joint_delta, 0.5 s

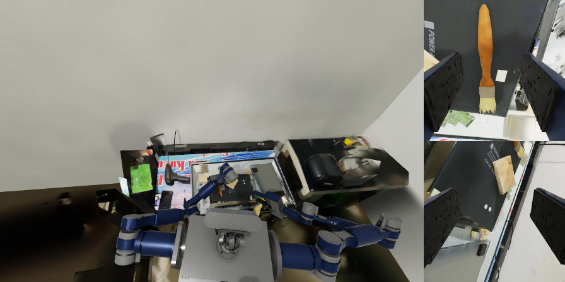R joints -42 19 3 -133 9 22 -37, 344 -220 157, 57 64 -52, 34 39 85, 60. L joints -118 -131 134 -71 12 118 111, 405 23 125, 8 5 -100, -31 95 2, 48. Camera -90 54 1206, 64 4 -77, 7 -100 1

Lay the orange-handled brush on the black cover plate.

L471520502371478630519538
